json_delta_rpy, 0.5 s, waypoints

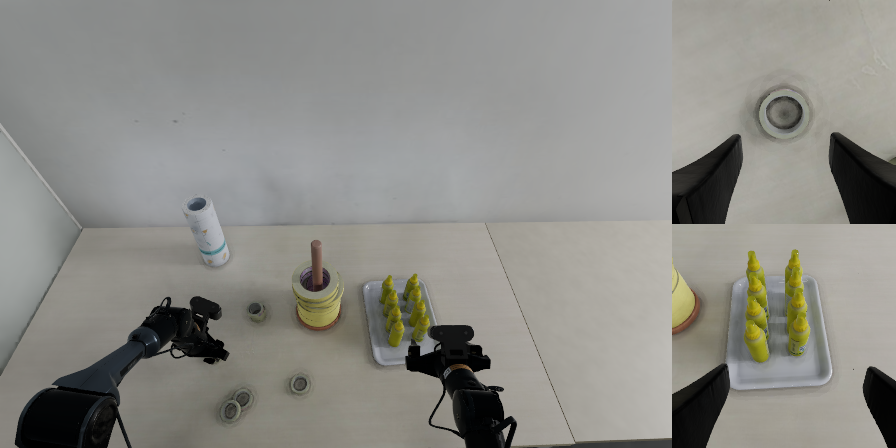R 217 -303 204, 76 -5 -65, -4 -100 3, 99. L 280 240 65, 14 -4 -99, -41 -91 -2, 62. Camera -92 -54 963, 66 -4 -75, -4 -100 2

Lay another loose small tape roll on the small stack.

{"right": {"position": {"x": 0.1, "y": -0.1, "z": 0.0}, "rotation": {"roll": 0.0, "pitch": 0.1, "yaw": 0.1}, "grip": 1.00}, "left": {"position": {"x": 11.3, "y": -3.3, "z": -47.6}, "rotation": {"roll": -0.3, "pitch": 0.6, "yaw": 0.2}, "grip": 0.63}}
